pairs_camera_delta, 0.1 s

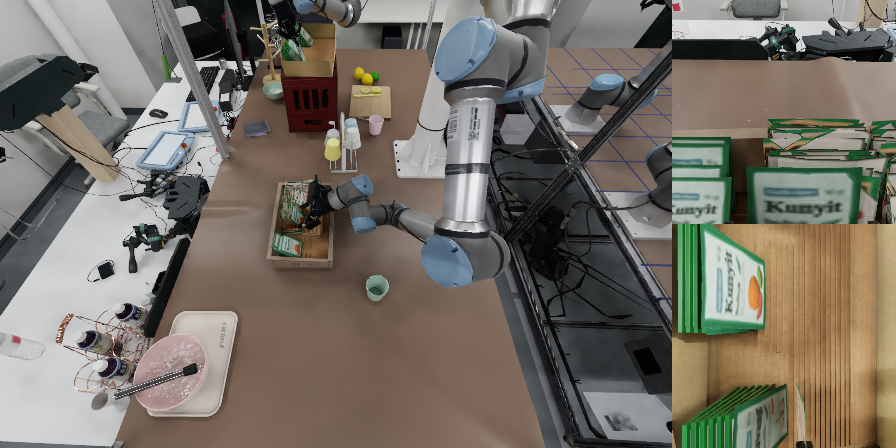R -175 -811 1294, 34 55 76, 94 -17 -30, 1. L -145 -27 1142, -78 35 52, 2 -82 57, 88. Camera 1013, -1 -57 -82

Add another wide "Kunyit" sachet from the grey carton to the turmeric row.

R: position x=+0 y=+3 z=+5 rotation rx=+0.0 ry=+0.2 rz=-0.2 grip=-1 | L: position x=-4 y=+0 z=+2 rotation rx=+0.0 ry=+0.0 rz=+0.1
